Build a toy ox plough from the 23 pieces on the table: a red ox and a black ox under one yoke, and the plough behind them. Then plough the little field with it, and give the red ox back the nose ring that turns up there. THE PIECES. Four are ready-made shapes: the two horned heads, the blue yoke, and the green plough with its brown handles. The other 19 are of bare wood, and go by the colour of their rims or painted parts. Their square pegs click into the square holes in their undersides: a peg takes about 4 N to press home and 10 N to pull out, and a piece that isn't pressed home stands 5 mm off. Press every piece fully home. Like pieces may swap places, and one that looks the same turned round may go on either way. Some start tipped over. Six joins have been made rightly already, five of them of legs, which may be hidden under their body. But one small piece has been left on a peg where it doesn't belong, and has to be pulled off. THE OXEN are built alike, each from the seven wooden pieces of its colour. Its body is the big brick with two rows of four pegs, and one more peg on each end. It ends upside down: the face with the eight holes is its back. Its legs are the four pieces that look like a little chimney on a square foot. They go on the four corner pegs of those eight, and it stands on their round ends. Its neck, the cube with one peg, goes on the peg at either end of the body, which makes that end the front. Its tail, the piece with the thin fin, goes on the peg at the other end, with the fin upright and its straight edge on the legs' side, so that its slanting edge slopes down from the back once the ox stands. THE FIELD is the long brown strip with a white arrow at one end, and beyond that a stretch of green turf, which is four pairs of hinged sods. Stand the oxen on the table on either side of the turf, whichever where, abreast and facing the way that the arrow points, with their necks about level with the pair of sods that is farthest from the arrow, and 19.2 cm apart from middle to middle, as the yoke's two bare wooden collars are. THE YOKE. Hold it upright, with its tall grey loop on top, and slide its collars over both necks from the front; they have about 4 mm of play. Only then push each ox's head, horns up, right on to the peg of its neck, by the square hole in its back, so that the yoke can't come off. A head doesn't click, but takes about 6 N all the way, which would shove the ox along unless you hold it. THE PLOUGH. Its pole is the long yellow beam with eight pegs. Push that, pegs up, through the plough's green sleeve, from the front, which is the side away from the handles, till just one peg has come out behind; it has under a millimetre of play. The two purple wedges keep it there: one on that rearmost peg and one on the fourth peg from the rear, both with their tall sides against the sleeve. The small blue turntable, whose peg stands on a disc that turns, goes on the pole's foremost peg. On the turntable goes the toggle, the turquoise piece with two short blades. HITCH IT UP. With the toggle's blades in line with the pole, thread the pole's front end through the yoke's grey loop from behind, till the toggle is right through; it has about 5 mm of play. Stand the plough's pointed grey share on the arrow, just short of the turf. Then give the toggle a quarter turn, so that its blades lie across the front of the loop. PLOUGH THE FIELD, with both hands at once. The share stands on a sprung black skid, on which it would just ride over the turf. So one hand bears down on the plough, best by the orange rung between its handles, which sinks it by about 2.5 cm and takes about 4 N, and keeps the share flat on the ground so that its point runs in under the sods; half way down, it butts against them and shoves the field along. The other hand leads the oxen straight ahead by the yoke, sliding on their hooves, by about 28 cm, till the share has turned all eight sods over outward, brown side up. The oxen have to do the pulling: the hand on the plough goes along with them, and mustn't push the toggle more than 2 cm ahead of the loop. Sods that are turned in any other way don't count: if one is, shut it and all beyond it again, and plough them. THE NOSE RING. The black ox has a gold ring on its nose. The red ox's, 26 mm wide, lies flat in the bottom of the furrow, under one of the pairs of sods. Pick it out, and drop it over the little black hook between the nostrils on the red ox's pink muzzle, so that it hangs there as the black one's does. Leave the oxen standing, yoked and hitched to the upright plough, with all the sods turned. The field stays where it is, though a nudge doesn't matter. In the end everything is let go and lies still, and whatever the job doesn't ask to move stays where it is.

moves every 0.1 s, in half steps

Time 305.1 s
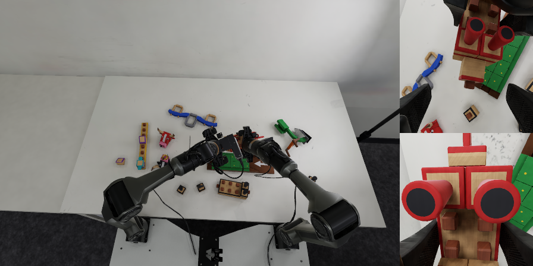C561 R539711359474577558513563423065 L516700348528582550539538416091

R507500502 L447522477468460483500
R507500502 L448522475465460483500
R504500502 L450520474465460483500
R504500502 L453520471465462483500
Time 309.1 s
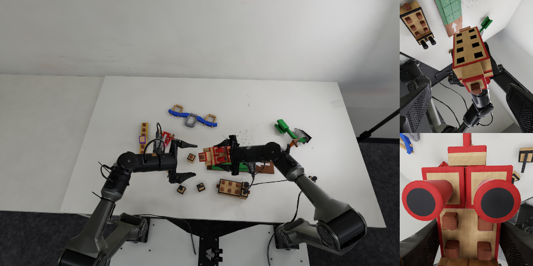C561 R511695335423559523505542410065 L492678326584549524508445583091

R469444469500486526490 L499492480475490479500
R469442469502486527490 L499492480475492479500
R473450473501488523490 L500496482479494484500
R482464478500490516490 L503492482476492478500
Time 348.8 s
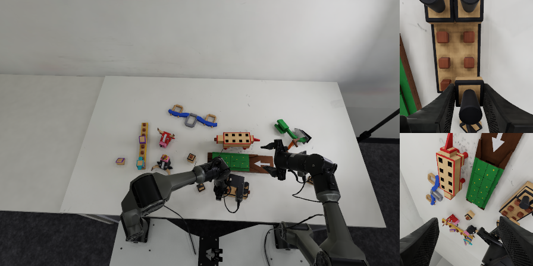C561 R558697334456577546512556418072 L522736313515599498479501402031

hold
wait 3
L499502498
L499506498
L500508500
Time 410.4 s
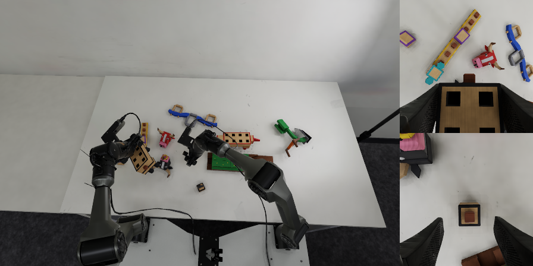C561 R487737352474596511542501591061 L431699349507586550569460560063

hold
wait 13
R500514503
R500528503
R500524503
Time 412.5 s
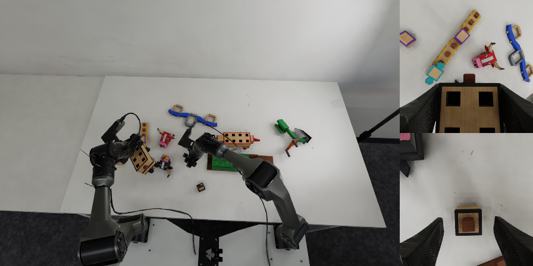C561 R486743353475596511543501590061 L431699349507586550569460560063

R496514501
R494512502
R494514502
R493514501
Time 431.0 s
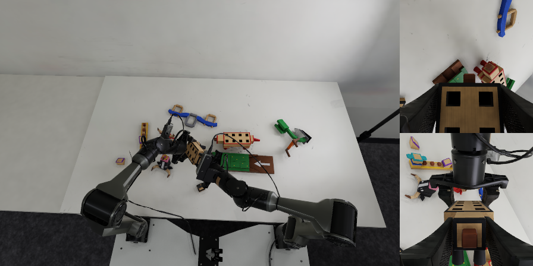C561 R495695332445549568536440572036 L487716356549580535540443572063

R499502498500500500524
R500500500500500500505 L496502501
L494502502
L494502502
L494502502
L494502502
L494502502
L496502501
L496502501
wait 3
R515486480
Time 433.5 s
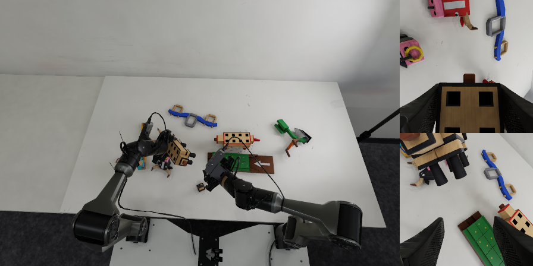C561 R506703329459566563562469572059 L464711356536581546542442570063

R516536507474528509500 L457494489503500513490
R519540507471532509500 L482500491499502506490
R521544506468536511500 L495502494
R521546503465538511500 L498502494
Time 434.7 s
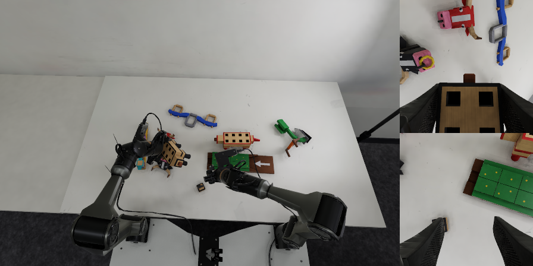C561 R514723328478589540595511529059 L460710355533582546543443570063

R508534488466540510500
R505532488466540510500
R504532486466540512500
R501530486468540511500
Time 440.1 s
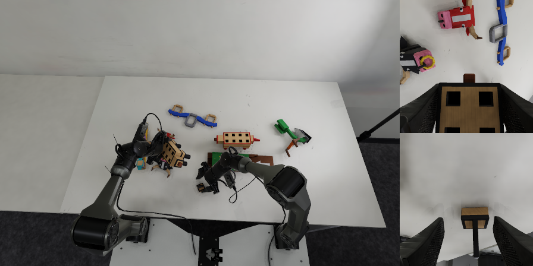C561 R497746320450585483538504408059 L460710355533582546544443570063

R498510486
R500506487
R500506487
R501506486
R501504486
R500504487
R500504487
R500504487
R500504487
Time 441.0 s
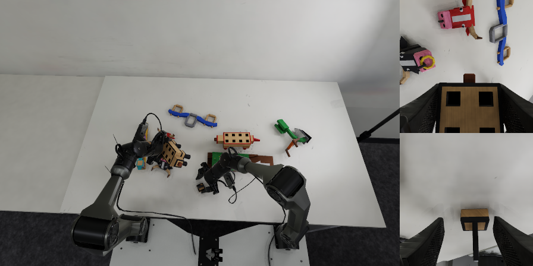C561 R497747320450585483538504408059 L460710355533582546544443570063

R501504489
R502504490
R502502493
R501502494
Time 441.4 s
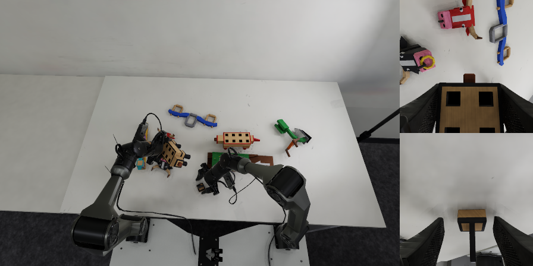C561 R497747319450585483539504408059 L460710355533582546544443570063

R501502494
R501502494
R502502496
hold
R502500496
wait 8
R499500498500500500460
R499500498500500500460
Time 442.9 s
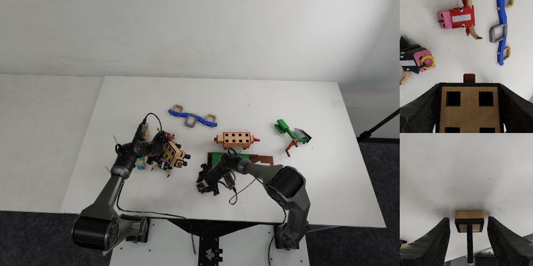C561 R497747318450585482539504408038 L460710355533582546544443570063

R498498501500502500460
R498498501500502500470
R498498501500502500471
R498498501500500500471
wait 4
R500470503 L510496500506514508490
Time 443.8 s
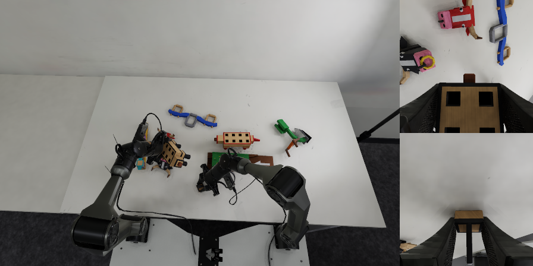C561 R497747318451585482539503408031 L460710355533582546544443569063

R503442503504498502490 L522492498513528513490
R505430506511490507490 L530488496518538516490
R508430509519482510490 L534484497520542517490
R509444511526474512490 L536482499521542516490
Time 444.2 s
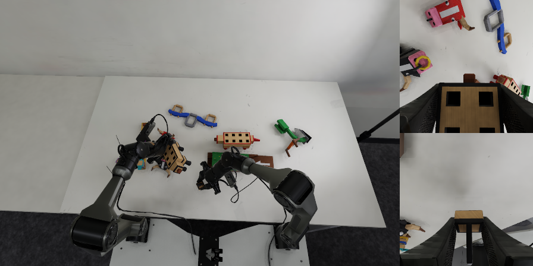C561 R497738318448584484544511411031 L465709353535582545562443554063

R513450515530468514490 L537478501523542515490
R517456517533466514490 L537478501524542516490
R521460513534466513490 L538476499524542514490
R523462512534466513490 L538476499524542514490
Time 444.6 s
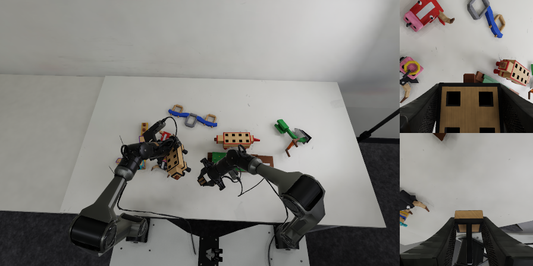C561 R499731321444582490558530424031 L470708352538581545578446531063

R520464512536466512490 L538476499524542514490
R519462513536468512490 L541476500526542512490
R519462513536468512490 L541476497526542512490
R520462515537470511490 L541474497526540512490
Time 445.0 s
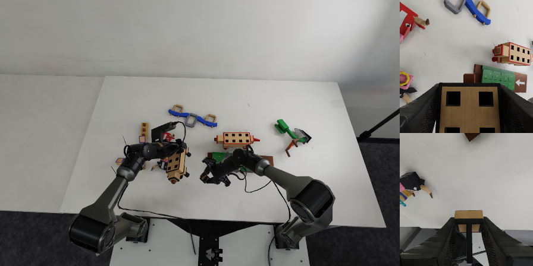C561 R501726322441580494569547444031 L476706350542579544587451504063

R520462515537470511490 L540474498527540511490
R519462513539470509490 L540472498527540511490
R520462512539470509490 L539474496527540511490
R519462510539470509490 L540472495527540511490
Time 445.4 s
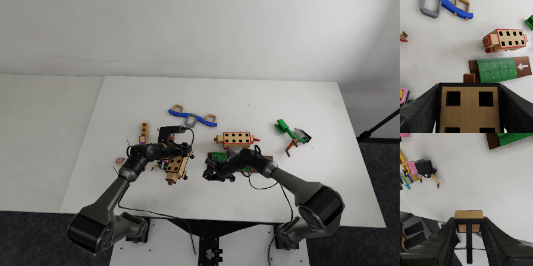C561 R504720323437578499574559468031 L481704348546577543589460477063

R520464512540470508490 L540474492527540511490
R520464512542472507490 L540472492529540510490
R522464511542472507490 L540472492529540510490
R520464512542472507490 L540472492529540510490
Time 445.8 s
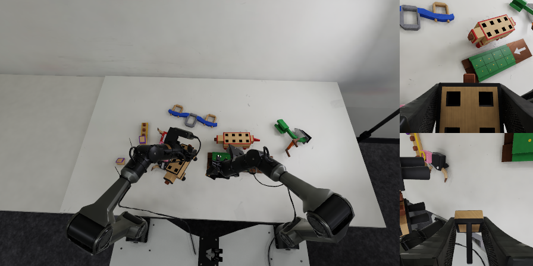C561 R507715324434575504575566495031 L487702346551575542583471451063

R520464512544474505490 L539472491529540510490
R520466512544474503490 L541472490530540509490
R520466512544474503490 L539472488530538509490
R521466513544474503490 L539472488529538507490
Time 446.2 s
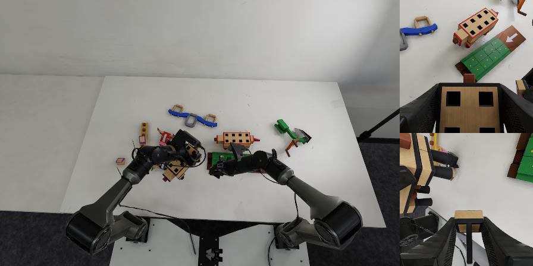C561 R510710325432572509572566522031 L492700343555573540570485430063

R523466512545474501490 L539472488529538507490
R522466511545476501490 L538472486532540507490
R522468508545476501490 L540472485532540507490
R522468508546476499490 L538470484532538507490
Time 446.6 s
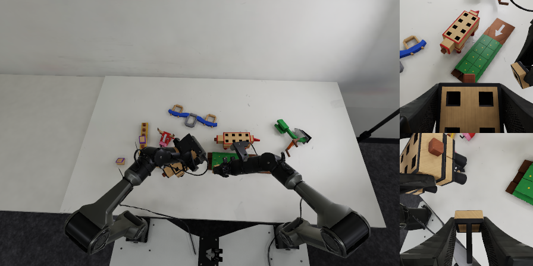C561 R513705325429569515566558548031 L497698339560571537552501415063

R522468508546478499490 L538470484532538507490
R520468509547478497490 L538470484532538507490
R523470509547478497490 L537470485534538506490
R523470509546478496490 L536470483534538506490
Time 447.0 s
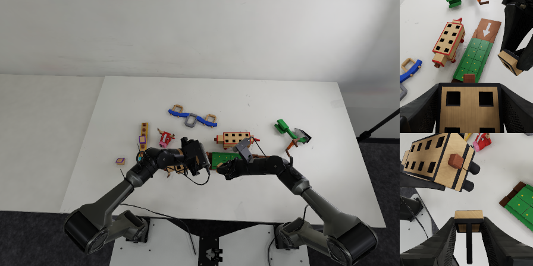C561 R516701325428566520558543569031 L502695335564569534531518407063

R522470508546480496490 L536472483534538506490
R522470505547480494490 L536470481532538504490
R522470505547480494490 L537470479534538503490
R522470505546480493490 L536470478534538503490
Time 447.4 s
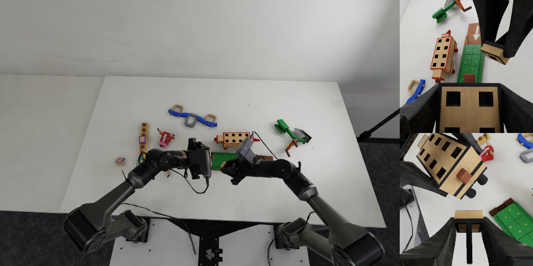C561 R519697325427563526549522584031 L507694331567567531508534406063

R522472505546480493490 L535470476534538503490
R521472503546482490490 L535468476535536502490
R521474501546482490490 L535468476535536502490
R521474501546482490490 L527472485524524498490
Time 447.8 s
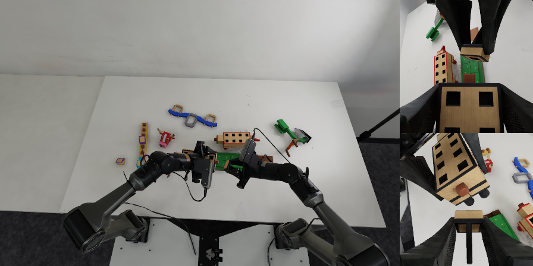C561 R522693324426560532538498593031 L511692326571565527487549414063

R523476502548482489490 L517476496515512496490
R523474502547484487490 L511480501506504495490
R523474502545484489490 L510482502503500495490
R523476502545486489490 L510482502503500495490
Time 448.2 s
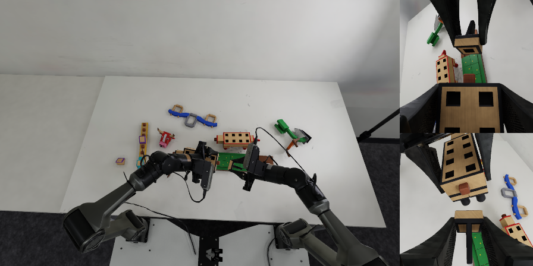C561 R525690323426556538526472592031 L511691326572565526484552416063

R521478501547484487490 L510484502
R513480500541486487490 L508486504
R504482502537488488490 L508486504
R492486506525494492490 L510486502
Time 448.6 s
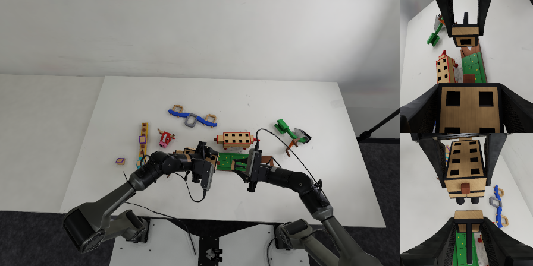C561 R527687323426553542515452586031 L511691326572565526484552416063

R486492509516498497490 L510486502
R486496509509502498490 L508486504
R486498512506502498490 L508486504
R487502513 L508486504
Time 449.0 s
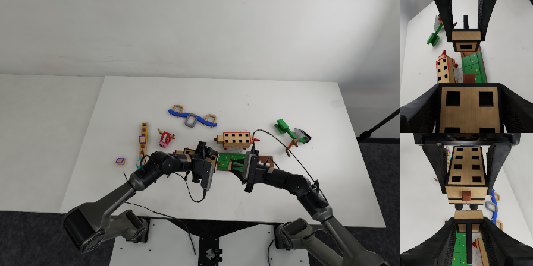C561 R524687322426551544513447584031 L511691326572565526484552416063

R486500514 L508486504
R489496515 L508486504
R493494514 L508486504
R497492513 L507488502
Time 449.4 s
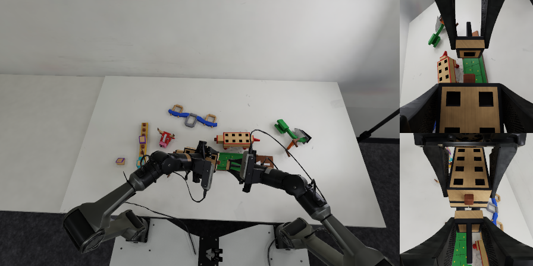C561 R523687323426551544513447584031 L512690326572564527484553416063

R499492511 L506492501
R499492511 L503496500
R499494511 L503496500
R500494513 L503496500
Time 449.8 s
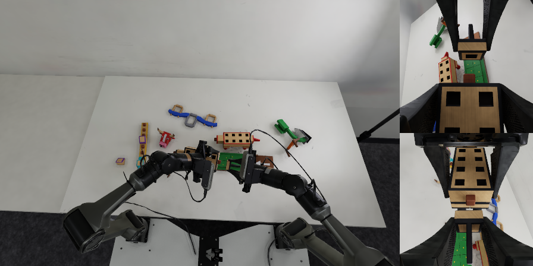C561 R522687323426551544513447584031 L512689326573563527485553417063

R500494513
R500494513
R500492513
R500492513
R500492510
R500492510
R500494510
R500494513
R500494513
R500494510
R500492510
R502494512
R500494513
R499494511
R500494510
R500492510
R502494512
R500494513
R499494511
R500494510
R502492512
R502494512
R495496512
R488498510498504501490
R491498510
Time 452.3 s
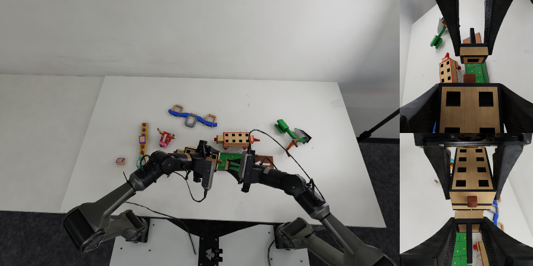C561 R521687323426551544513447584031 L512689326573563527485554417063

R490496513
R489496515
R490494513
R495492512
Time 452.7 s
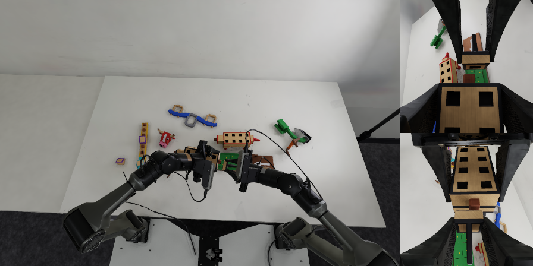C561 R520689323427553543513449585031 L512689326573563527485554417063

R497492513
R499492511
R500492513
R500492513
R499492511
R499492511
R499492511
R500492513
R499492511
R499492511
R499492511
R502490512
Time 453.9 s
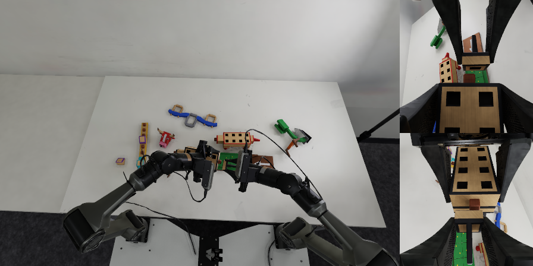C561 R520689323427553543513449585031 L512689326573563527485554417063

R504488515
R510486512
R513488510
R514490504
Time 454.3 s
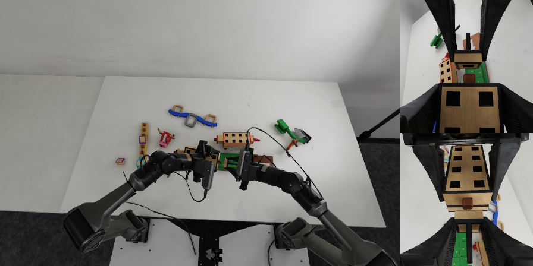C561 R521687325427552545514448584031 L512689326573563527485554417063

R516488500
R512488498
R506486498
R502486499
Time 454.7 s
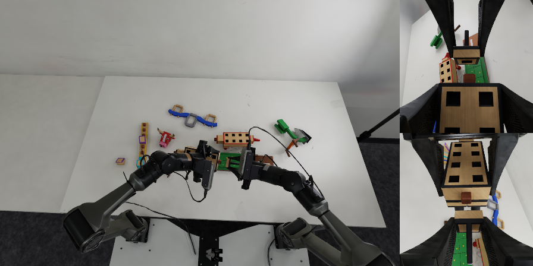C561 R522688325428553544514449585031 L512689326573563527485554417063

R502486499
R500486497
R500488497
R500488497
R500488497
R500488497
R500488497
R500490497
R502494499
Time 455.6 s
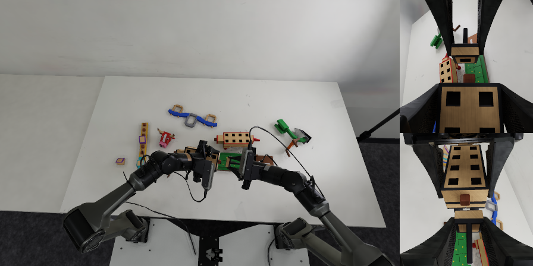C561 R522686325427552544514448584031 L512689326573563527485554417063

hold
hold
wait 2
R494502499
R489504496503500500490
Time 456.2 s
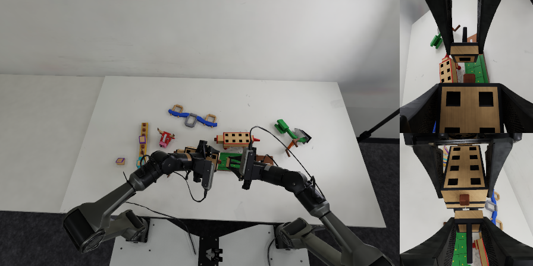C561 R522686325427552544514448584031 L512689326573563527485554417063

R489504496
R488506502
R488510505503502500490
R491512505
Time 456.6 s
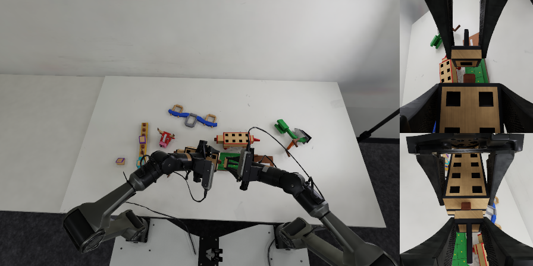C561 R520685324426550545514446583031 L512689326573563527485554417063

R497514505
R498514504
R498516504
R498516504
R498516504
R500516503
R500516503
R500516503
R499514506
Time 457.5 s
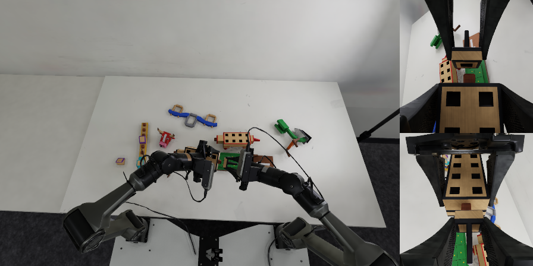C561 R520685324426550545514446583031 L512689326573563527485554417063

R499514506
R498512504
R498512504
R500512503
R500512503
R500512503
R500512503
R500512503
R500512503
R498510504
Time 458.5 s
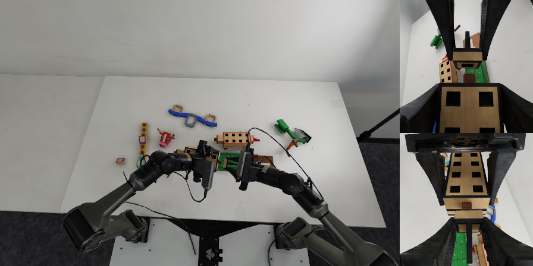C561 R520686324426550545515446583031 L512689326573563527485554417063

R498508504
R498508504
R500506503
R500506503
R500506503
R500506503
R500506503
R500506503
R498504501
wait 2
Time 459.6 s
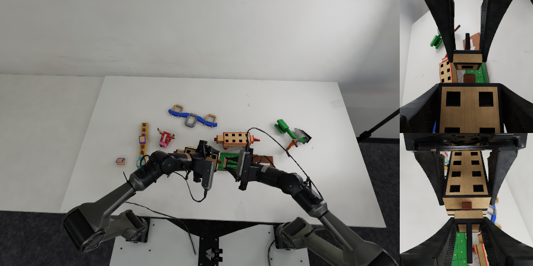C561 R520686325426550545515446583031 L512689326573563527485554417063

hold
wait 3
R496504501
R493506501
R494504502
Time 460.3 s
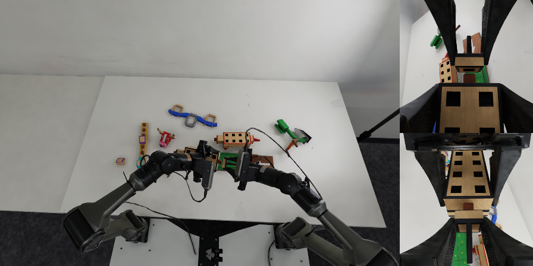C561 R519687325426550545514446583031 L512689326573563527485554417063

R497502503
hold
hold
hold
R497498500
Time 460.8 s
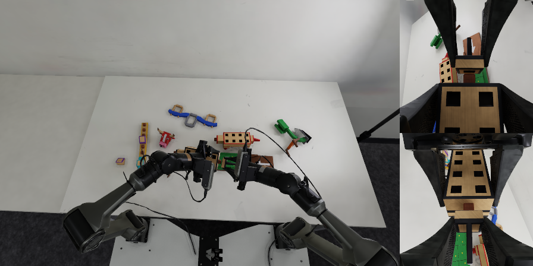C561 R519687325426550545514446583031 L512689326573563527485554417063

R494498499
R493498501
R491496502
R491496505
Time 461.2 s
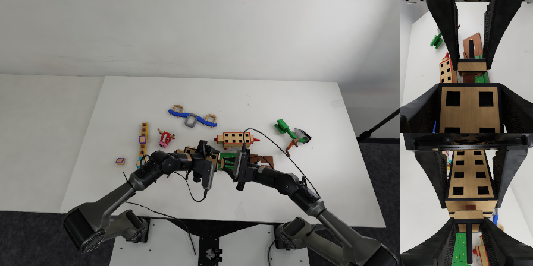C561 R518688325427551545514447583031 L512689326573563527485554417063

R490494503
R491492502
R491490502
R493490501
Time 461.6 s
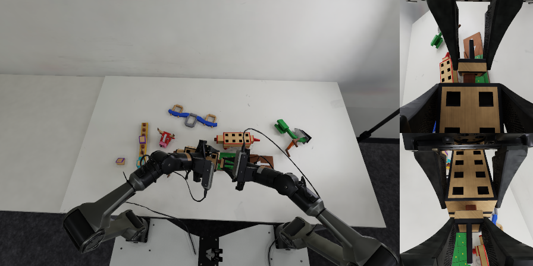C561 R518688325427551546515446583031 L512689327573563527485554417063

R493490501
R493488501
R493488501
R493488501
R494488499
R494488499
R494488499
R494490499
R493490501
R493490501
R494490502
R494490505
R494490505
R495488504
R495486504
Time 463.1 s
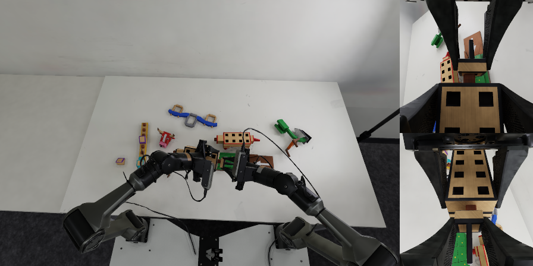C561 R517688325427551546514446583031 L512689327573563528485554417063

R495486504
R495486504
R495486504
R495484504
R495486504
R493488504 L502502496
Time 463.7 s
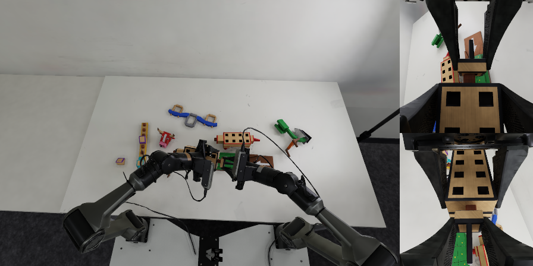C561 R517688325427551546514446583031 L512689327573563528485554417063

R490490503 L502502496
R490488503 L502502496
R491488502 L502502496
R491488502 L501500494
R490488500 L502500493
R490488500 L502502493
R491488502 L502502493
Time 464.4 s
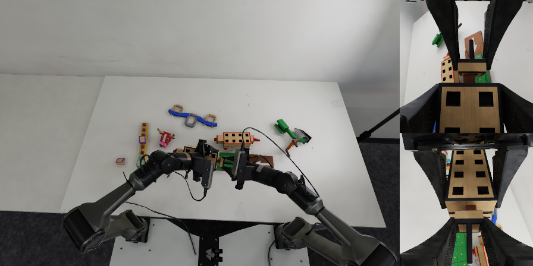C561 R517688326427551546514446583031 L512689327573563528485554417063

R491488502 L503502495
R490488500 L502502493
R493488501 L502502493
R493488501 L503500495
R491488502 L502500493
R492488499 L502500493
R492488499 L503502495
R493492501 L502502493
R496496501500500500490 L502502493
R496498501 L501504494
R496500501 L501504494
L501506494
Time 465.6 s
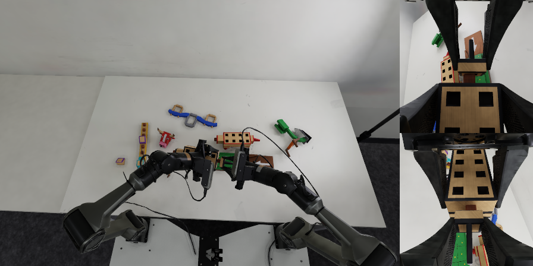C561 R517688326427552546514446583031 L512689327572563528485554417063

R496498501 L502506496
R496498501 L501506494500500500490
R496498501 L501506494
R497496500 L501506494
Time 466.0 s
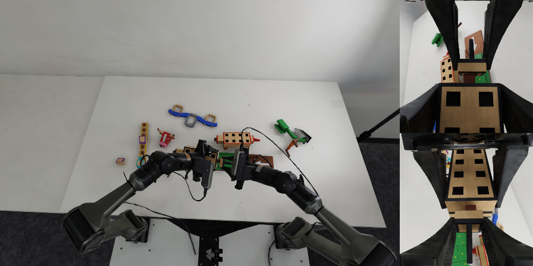C561 R517689326428552545514447583031 L512690327572563529486554417063

R497496500 L501504494
R497496500 L501502494
R497498500 L502502493
R496498501 L501502494
R496498501 L501502494
R497498500 L502502493
R497496500 L501502494
R497496500 L501502494
R497498500 L502502493
R497498500 L502502493
R496498501 L502502493
R496498501 L501502494
R497498500 L501502494
R497496500 L502502493
R500498500 L502502493
R504498499 L501502494
R506500498 L502502493
